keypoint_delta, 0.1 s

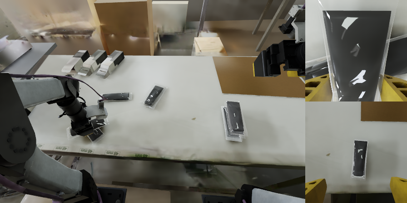R 297 241 278, 3 87 49, 100 1 -7, 72. L -307 517 298, -6 100 5, 45 7 -89, 50. Camera 551, -4 77 63, 100 5 0

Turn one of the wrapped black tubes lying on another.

R500500500495500500504500500 L500500500496500509504501491
